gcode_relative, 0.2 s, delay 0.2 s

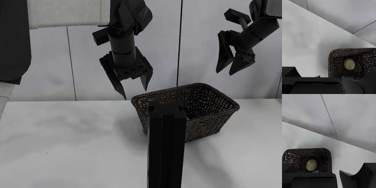R 526 -279 175, 47 49 -74, 42 -86 -30, 59. L 397 13 167, 53 -6 -85, 34 -90 28, 59. Camera -258 13 472, 90 -2 -43, -3 -100 0

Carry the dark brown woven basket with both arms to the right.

T2 G91 G1 X0.0 Y0.0 Z0.0 A0.0 B0.0 C0.0 S59.1
